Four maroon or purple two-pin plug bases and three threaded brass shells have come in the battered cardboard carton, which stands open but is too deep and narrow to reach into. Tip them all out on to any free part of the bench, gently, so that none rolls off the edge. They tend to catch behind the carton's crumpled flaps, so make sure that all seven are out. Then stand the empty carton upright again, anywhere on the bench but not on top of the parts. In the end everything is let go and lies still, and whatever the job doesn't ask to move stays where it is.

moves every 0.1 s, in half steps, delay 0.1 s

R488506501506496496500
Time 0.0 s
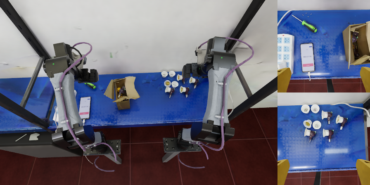C560 R569651361502588547600498500093 L430652357500588548600498504093

R476512502509494491500
R444524504527486484500
R424522508544482479500
R405530515561480479500
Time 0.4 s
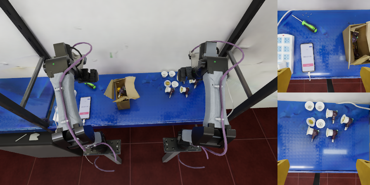C560 R562658360500587549599495509093 L430652357500588548600498504093

R400528534573484484500
R393544546572488493500
R386550551570492501500
R384554535567494509500
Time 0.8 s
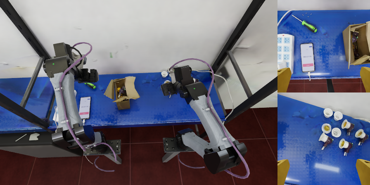C560 R542673358496575566595482527093 L430652357500588548600498504093

R383556517565496517500
R390510500569498533500
R391468494572500549500
R381440491567504557500
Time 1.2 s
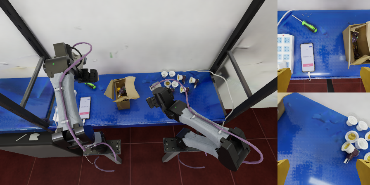C560 R522693355484560578590476537093 L430652357500588548600498504093

R370444484557504560500
R374490474540506547500
R385538465529508534500
R397546464525514532500
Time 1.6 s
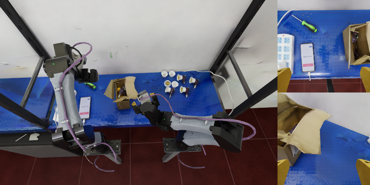C560 R500696348468540586589482541093 L430652357500588548600498504093

R399528466525518540500
R396510472524520552500
R386498475523522558500
R410484501518524553500
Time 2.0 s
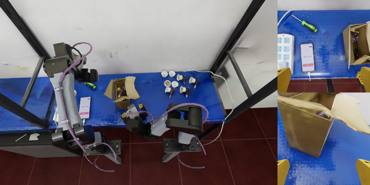C560 R483712340467533588589481541093 L430652357500588548600498504093

R442478523513524543500
R479470534510524531500
R496472532508520521500
R504478526505516516500
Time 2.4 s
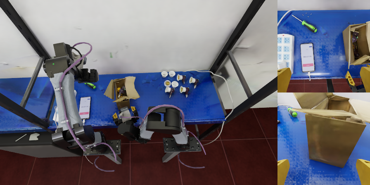C560 R473712340467523591593493535093 L430652357500588548600498504093

R503484518505514512500
R503486514505512510500
R501488512503510508500
R501488512503510508500
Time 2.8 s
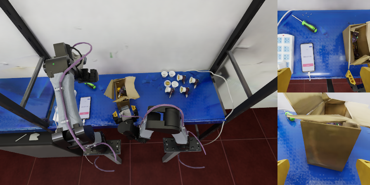C560 R473711341469522593594495533093 L430652357500588548600498504093

R501490512502510506500
R501490512502510506500
R501490512502510506500
R503492512502508506500
R503492512502508506500
R503492512502508504500
R503492512502508504500
R503492512502508504500
R503492512502508504500
R503492512502508504500
R503492512502508504500
R503492510502508504500
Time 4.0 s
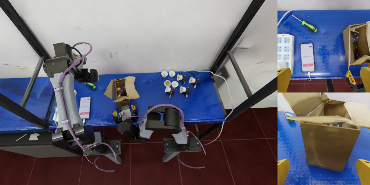C560 R473710342469521593595497532093 L430652357500588548600498504093

R500494506502506504500
hold
hold
hold
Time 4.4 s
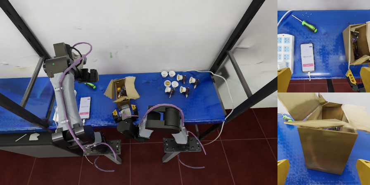C560 R473709342471520594595497530093 L430652357500588548600498504093

hold
hold
hold
hold
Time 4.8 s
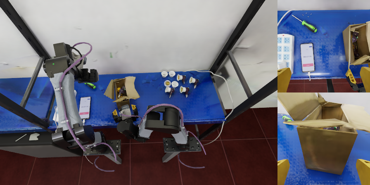C560 R473709343472520594596498529093 L430652357500588548600498504093

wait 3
R499502508500502500500
R497504518500506500500
R495508535500510500500
R493510545500514502500
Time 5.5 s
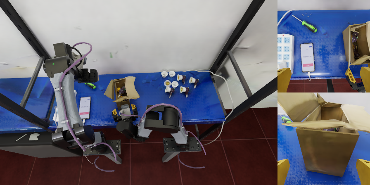C560 R472710344473519594596498527093 L430652357500588548600498504093

R498514550500506500500
R502516550500500498500
R497514536502484498500
R484510521504470500500
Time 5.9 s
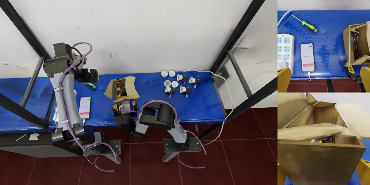C560 R473712353480519596598500520093 L430652357500588548600498504093

R480506504506466498500
R485504493506468496500
R489500489504474496494
R491500489502480496494
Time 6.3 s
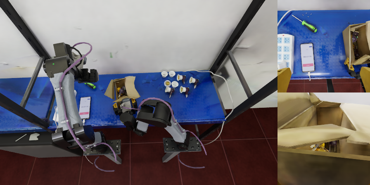C560 R472712356471516594596501530092 L430652357500588548600498504093

R495504490502486496488
R497506492500488494488
R499508492499490492488
R501508492499490492494
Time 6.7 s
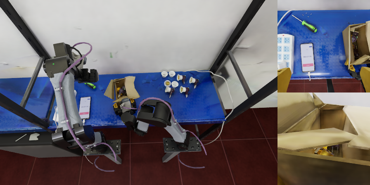C560 R471712355468515593595502533084 L430652357500588548600498504093

R501508492500490494494
R501510492499490492494
R501508492499492492504
R501508492500492494500
R501508492499492492500
R501510492499492492500
R501508492499492492500
R501510492499492492500
R501508492500492494500
R501508492499492492500
R501508492500492494500
R501510492499492492500
R501508492499492492500
R501508492500492494500
R501508492500492494500
R501508492500492494500
R501508492500492494500
R501508492500492494500
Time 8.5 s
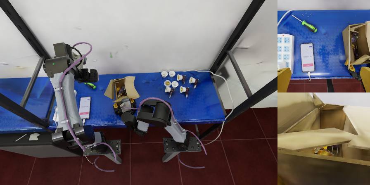C560 R471712355467515593594502533084 L430652357500588548600498504093

R501508492499492492500
R500508494500494494500
R500508496499496492500
R502508496500496494500
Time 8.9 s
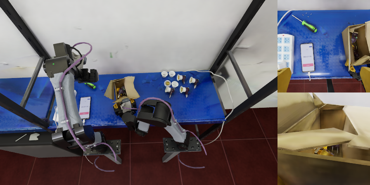C560 R471712355465515593594502535084 L430652357500588548600498504093

R502508498500498494500
R502508498500498494500
R502508498499498492500
R500508498500498494500
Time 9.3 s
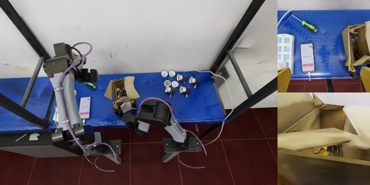C560 R471712355465514592594501535084 L430652357500588548600498504093

R508502503501506486500
R517496511500514480500
R534482521503530466500
R550466530506544451500
R563458533509552439500
R571452533509554435500
R571454531509550433500
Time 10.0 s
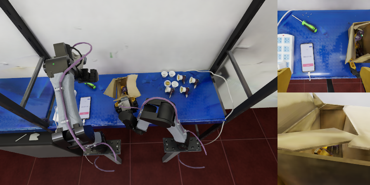C560 R475710358482518597596482522084 L430652357500588548600498504093

R568458527507546431500
R566460527505542431500
R566460527503540430500
R568458529500538426500
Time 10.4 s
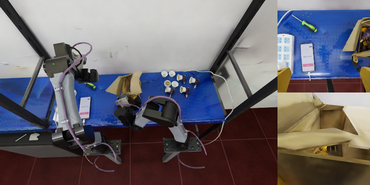C560 R483708362504518598588452505084 L430652357500588548600498504093

R570456529498538424500
R564452521498532424500
R553448514496526426500
R540450505497518430500
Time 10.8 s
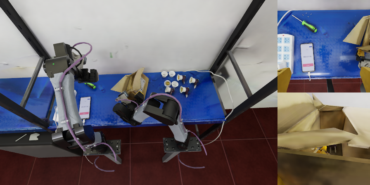C560 R491708367522517596566425498084 L430652357500588548600498504093

R528450500497512436500
R524454498497508440500
R524458496497508440500
R524460494498508442500
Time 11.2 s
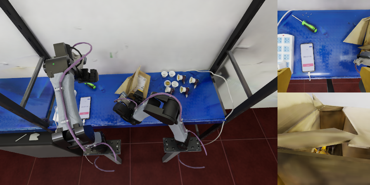C560 R494708367527515595538408504084 L430652357500588548600498504093

R526464494498508444500
R524466494498508446500
R522468494498508446500
R518466497498508452500
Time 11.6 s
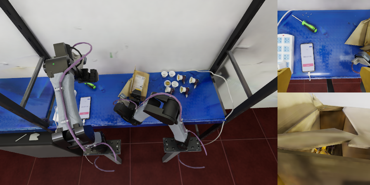C560 R495707367528512595512401509084 L430652357500588548600498504093

R514468497499508456500
R514470497501508460500
R514470497501508462500
R512472497501508464500
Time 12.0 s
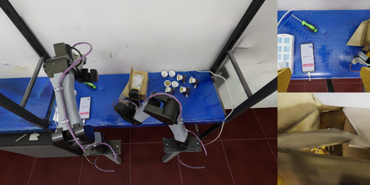C560 R495705367528510596491401513084 L430652357500588548600498504093

R510476497499510464500
R510478497499510466500
R510480497499510466500
R508478499500508468500
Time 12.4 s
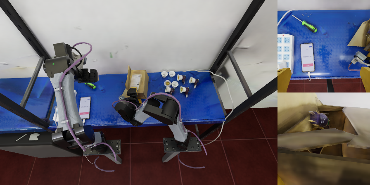C560 R495703367528507596474405515084 L430652357500588548600498504093

R508478497500508470500
R510478497498510470500
R510478497498510470500
R508480497498510472500
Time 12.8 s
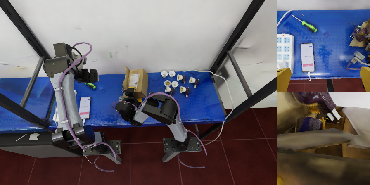C560 R494702368528505596460410517084 L430652357500588548600498504093

R504480500498508476500
R498480502496508480500
R494478504495508482500
R490476505493510483500
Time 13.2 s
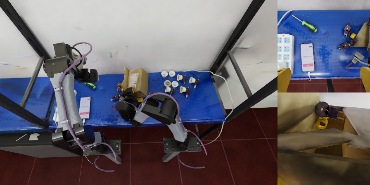C560 R493701368529505596449416519084 L430652357500588548600498504093

R490470505493510485500
R498464502493508485500
R504456500493508485500
R506448498493508483500
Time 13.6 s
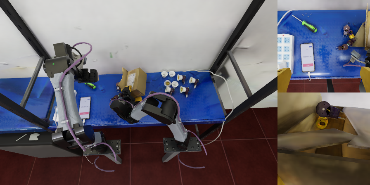C560 R491702369530508595442423525084 L430652357500588548600498504093

R504442498493506483500
R508438497492506481500
R512436495492506479500
R512430495490506475500
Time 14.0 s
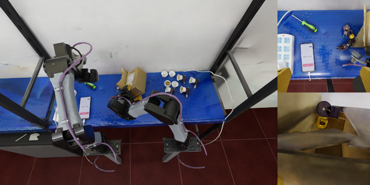C560 R490699369532511594434431530084 L430652357500588548600498504093

R514426495488504471500
R516422495485502465500
R516418495483502461500
R514416497481500457500
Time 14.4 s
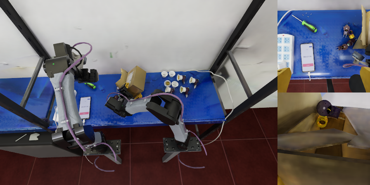C560 R489695370533515593426444536084 L430652357500588548600498504093

R514412497479500456500
R527416486490502481500
R538414477504504506500
R548420468519506535500
